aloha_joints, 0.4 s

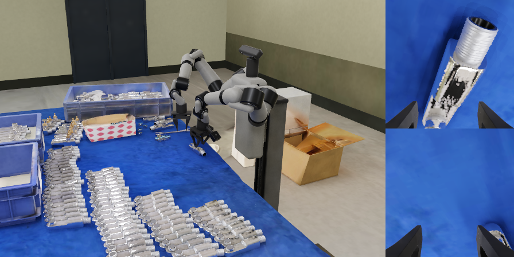R joints 36 141 81 -139 -66 -64 13, 312 -120 78, 1 7 -100, -93 38 1, 41. L joints 51 146 98 -138 -42 -59 -14, 273 34 50, 6 -22 -97, 91 41 -4, 45. Camera 910 1703 780, -32 -88 -34, -94 34 0
[0.898, 2.542, 1.713, -2.409, -0.726, -1.038, -0.242, 0.50, 0.636, 2.454, 1.421, -2.432, -1.149, -1.125, 0.225, 0.46]

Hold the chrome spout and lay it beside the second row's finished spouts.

[0.864, 2.461, 1.679, -2.496, -1.043, -0.994, 0.045, 0.51, 0.676, 2.597, 1.527, -2.430, -1.123, -1.048, 0.225, 0.46]
